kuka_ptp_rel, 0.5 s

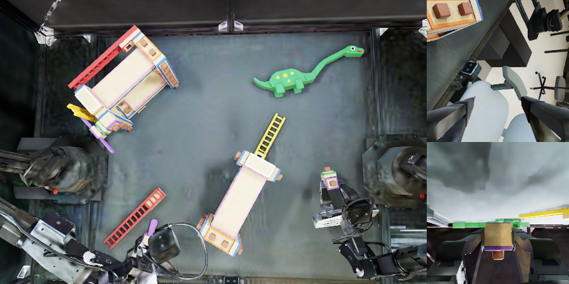R joints 52 11 46 -42 84 158, -35 -264 68, 86 17 -48, -19 98 1, 30. L joints -35 -13 26 12 27 -90, -248 100 242, -37 -67 -64, -53 -42 74, 53. Camera -6 5 862, 10 6 -99, 0 -100 -6

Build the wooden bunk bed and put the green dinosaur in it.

R: GRIP(0.0)
L: PTP_REL {A1 -6.22, A2 -1.02, A3 -0.53, A4 -3.90, A5 8.65, A6 -5.41}
L: GRIP(53.9)
